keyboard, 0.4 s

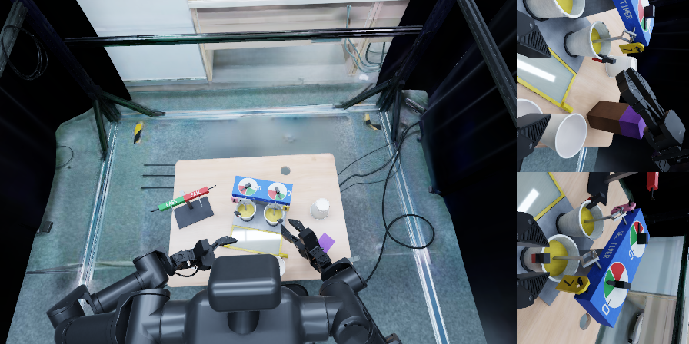R 107 1221 331, -47 56 68, 82 -1 57, 32. L -88 1231 233, 81 51 28, 35 -3 -94, 69. Camera 1379, -1 91 42, 100 1 0

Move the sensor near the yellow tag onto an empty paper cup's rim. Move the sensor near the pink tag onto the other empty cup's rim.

R> x1 L> a35 r1 w100 i4 q11 l5 x38
